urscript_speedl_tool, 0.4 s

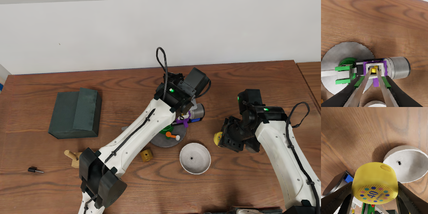R 224 658 231, -20 97 12, -35 4 -94, 53. L 66 602 353, 8 85 52, 97 -18 16, 31. Camera 819, -1 88 48, 100 1 0

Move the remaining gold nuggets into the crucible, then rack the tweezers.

speedl(in_tool([0.000, 0.000, 0.000, 0.00, 0.00, 0.00]), a=5) # right
rq_move(134) # right
speedl(in_tool([-0.008, -0.001, 0.024, 0.03, -0.01, -0.01]), a=5) # left
rq_move(188) # left
